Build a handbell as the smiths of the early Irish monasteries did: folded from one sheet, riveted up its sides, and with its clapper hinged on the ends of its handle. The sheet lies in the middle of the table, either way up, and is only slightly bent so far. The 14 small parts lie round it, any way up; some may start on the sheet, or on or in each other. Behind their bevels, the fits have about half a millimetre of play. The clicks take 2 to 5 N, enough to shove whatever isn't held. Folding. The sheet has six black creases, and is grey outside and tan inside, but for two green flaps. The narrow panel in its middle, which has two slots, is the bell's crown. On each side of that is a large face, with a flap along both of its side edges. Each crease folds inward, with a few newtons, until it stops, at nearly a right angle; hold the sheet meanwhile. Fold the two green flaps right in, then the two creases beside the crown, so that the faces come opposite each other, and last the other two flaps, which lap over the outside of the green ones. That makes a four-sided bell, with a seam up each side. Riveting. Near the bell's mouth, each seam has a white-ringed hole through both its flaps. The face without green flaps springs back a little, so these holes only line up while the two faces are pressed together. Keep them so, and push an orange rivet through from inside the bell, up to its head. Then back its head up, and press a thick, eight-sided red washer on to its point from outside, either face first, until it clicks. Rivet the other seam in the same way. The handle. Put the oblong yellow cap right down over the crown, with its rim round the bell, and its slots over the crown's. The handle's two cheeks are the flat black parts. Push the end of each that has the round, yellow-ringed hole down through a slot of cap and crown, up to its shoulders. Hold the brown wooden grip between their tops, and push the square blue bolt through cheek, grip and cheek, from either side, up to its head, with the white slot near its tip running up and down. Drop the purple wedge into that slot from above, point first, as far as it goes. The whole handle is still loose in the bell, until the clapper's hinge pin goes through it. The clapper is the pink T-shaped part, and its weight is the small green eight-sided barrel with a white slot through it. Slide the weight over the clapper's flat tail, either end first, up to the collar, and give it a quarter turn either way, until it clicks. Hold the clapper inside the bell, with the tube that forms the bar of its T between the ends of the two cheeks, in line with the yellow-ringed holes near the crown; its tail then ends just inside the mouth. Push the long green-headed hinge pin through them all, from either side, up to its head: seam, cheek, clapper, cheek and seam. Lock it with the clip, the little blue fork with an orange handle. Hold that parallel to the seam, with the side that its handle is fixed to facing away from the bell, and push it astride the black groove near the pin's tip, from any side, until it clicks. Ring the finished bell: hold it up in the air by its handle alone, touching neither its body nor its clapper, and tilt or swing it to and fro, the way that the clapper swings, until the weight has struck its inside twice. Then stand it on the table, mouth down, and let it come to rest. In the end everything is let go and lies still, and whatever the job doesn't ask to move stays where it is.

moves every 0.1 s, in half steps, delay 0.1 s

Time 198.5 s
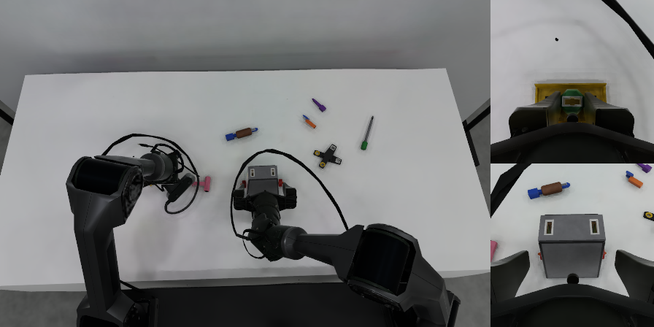C568 R508719322495574567600503505098 L430737343468588535571498570027

hold
hold
hold
hold
